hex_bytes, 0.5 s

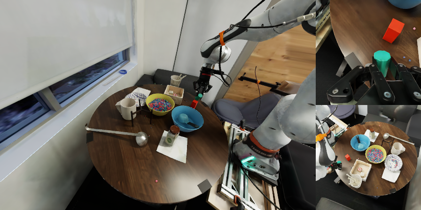R 351 406 622, -16 80 -58, -98 -5 19, 30. Camera 468, 8 65 76, 99 -12 0

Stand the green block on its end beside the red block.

7E77B383C762C1795AFEA
